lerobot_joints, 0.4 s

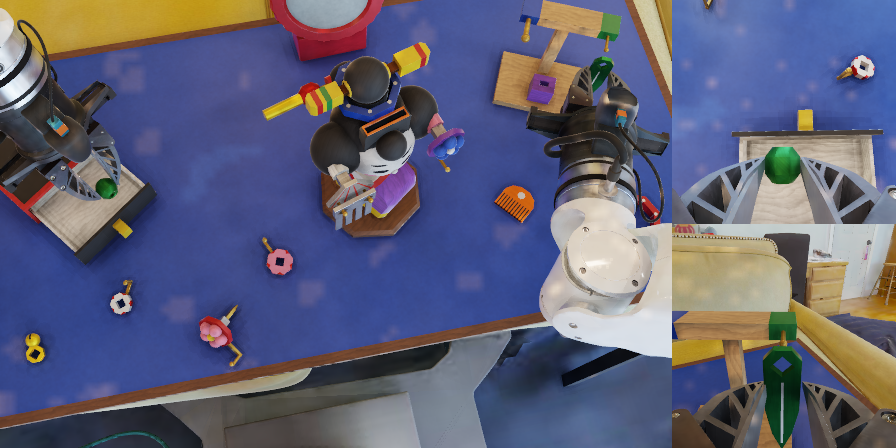R joints -44 -26 -11 -113 64 -33 -78, 465 -334 312, 89 -37 -28, -38 -92 1, 21. L joints -7 -55 45 -57 -34 -44 -69, 436 247 284, -28 -24 -93, -65 76 0, 22. Camera 78 31 1036, 34 -5 -94, -15 -99 0
{"right_j1.pos": -44.0, "right_j2.pos": -25.5, "right_j3.pos": -11.3, "right_j4.pos": -112.7, "right_j5.pos": 63.8, "right_j6.pos": -32.8, "right_j7.pos": -77.6, "right_grip.pos": 26, "left_j1.pos": -7.0, "left_j2.pos": -55.1, "left_j3.pos": 45.5, "left_j4.pos": -56.7, "left_j5.pos": -33.7, "left_j6.pos": -44.1, "left_j7.pos": -68.8, "left_grip.pos": 27}

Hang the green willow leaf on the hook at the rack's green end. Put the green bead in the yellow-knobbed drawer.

{"right_j1.pos": -43.8, "right_j2.pos": -25.5, "right_j3.pos": -11.0, "right_j4.pos": -112.0, "right_j5.pos": 64.7, "right_j6.pos": -32.6, "right_j7.pos": -76.6, "right_grip.pos": 0, "left_j1.pos": -0.8, "left_j2.pos": -58.1, "left_j3.pos": 44.6, "left_j4.pos": -47.7, "left_j5.pos": -36.5, "left_j6.pos": -50.3, "left_j7.pos": -69.6, "left_grip.pos": 0}
